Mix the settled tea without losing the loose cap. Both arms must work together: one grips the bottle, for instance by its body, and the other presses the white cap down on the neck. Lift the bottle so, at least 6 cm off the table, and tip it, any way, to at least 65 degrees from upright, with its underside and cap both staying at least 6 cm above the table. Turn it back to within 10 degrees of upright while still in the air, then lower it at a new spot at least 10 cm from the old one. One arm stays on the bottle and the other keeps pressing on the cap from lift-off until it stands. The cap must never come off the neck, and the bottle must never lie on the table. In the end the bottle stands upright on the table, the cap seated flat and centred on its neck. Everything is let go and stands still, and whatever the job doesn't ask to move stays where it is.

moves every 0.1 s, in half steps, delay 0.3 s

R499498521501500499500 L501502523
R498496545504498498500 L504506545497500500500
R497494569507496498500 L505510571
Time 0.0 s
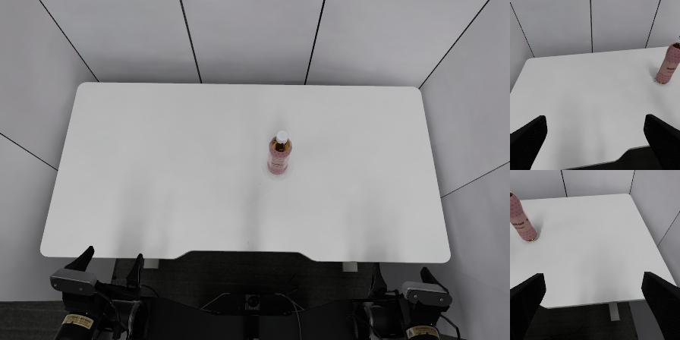C569 R580696264507553585600502491099 L426686272516545588598500481100

R496494582508496497500 L505512585499498501500
R496494579508496497500 L506512583
R496494579508496497500 L506514583501498501500
R495496581508496497500 L508516585
R494496582511496497500 L509518589501500501500
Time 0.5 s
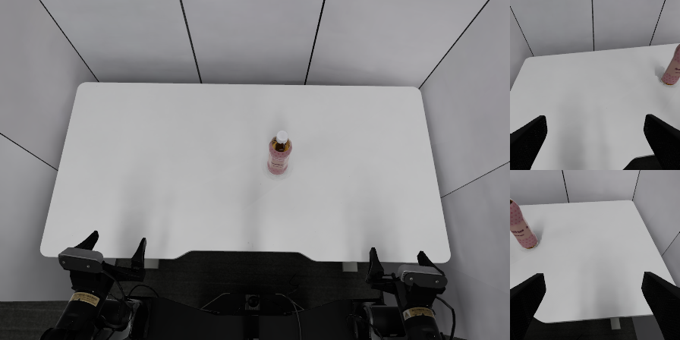C569 R580695274506550586600502492099 L426689282515548586598501482100

R497496558508496497500 L506510564
R496496557510496498500 L509512563
R493498562510496498500 L514518569504502501500
R491500574511494497500 L519526582506504503500
R493498551508496497500 L517514558507504501500
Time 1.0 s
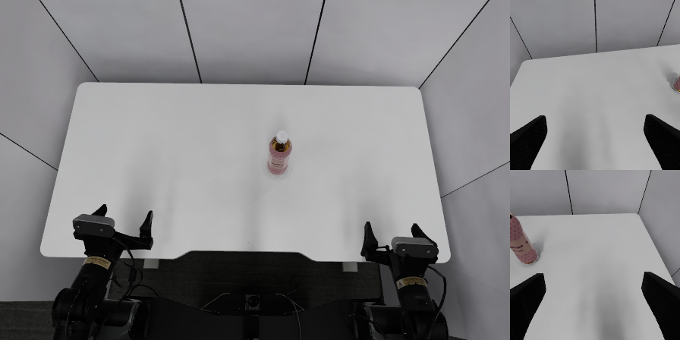C569 R578695288504545589600501495099 L427693297513549586599503483100

R487498551510494498500 L528514554508508500500
R483500558510492498500 L540520557507512498500
R478500570513490498500 L548528568507514498500
R483498550511492497500 L537518549507510498500
R472496550513488498500 L546516541507514498500
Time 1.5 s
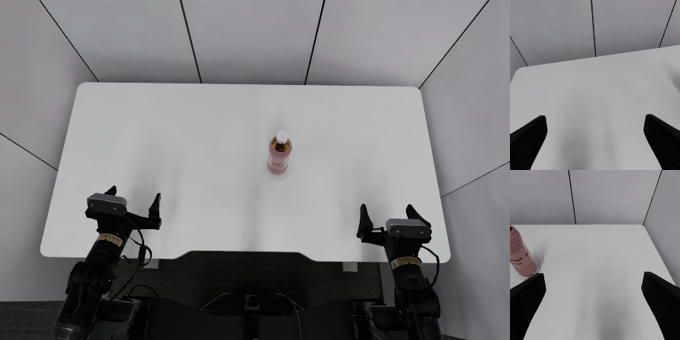C569 R577695299501540592600500499099 L430698310515548587598506480100

R460498556511484500500 L558522541507518498500
R449500568514478500500 L571524548508522497500
R463496548510484498500 L550514534507514496500
R457488545511482500500 L555512533506518497500
R447486549510478501500 L567510537507522496500
